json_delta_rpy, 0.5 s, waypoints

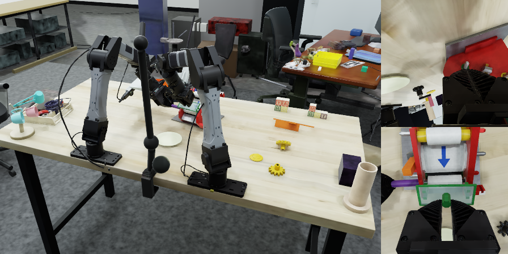R 339 -4 124, 55 -14 -82, -21 -98 3, 14. L 398 107 72, 15 -61 -78, 91 -22 35, 0. Camera -879 -484 740, 81 31 -49, 36 -93 0

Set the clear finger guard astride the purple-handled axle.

{"right": {"position": {"x": 5.6, "y": 1.8, "z": -8.6}, "rotation": {"roll": 0.4, "pitch": -0.1, "yaw": 1.1}, "grip": 0.00}, "left": {"position": {"x": -2.6, "y": -7.2, "z": 4.8}, "rotation": {"roll": -1.5, "pitch": -0.1, "yaw": -1.1}}}
